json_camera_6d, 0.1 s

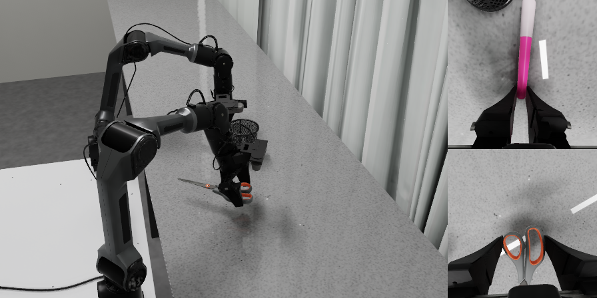R 45 104 1204, 32 83 46, -24 54 -80, 76. L 5 -75 1566, 7 87 49, -100 6 4, 15. Camera 808, 0 -84 -55
{"right": {"position": [0.045, 0.104, 1.204], "rotation": [0.915, -0.150, -0.375, -0.240, 0.544, -0.804], "gripper": 0.076}, "left": {"position": [0.005, -0.075, 1.566], "rotation": [-0.005, 0.494, -0.870, -0.997, 0.059, 0.039], "gripper": 0.015}}

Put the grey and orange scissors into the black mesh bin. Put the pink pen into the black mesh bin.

{"right": {"position": [0.045, 0.104, 1.204], "rotation": [0.915, -0.150, -0.375, -0.241, 0.543, -0.804], "gripper": 0.035}, "left": {"position": [0.003, -0.095, 1.553], "rotation": [-0.001, 0.502, -0.865, -0.990, 0.124, 0.073], "gripper": 0.000}}
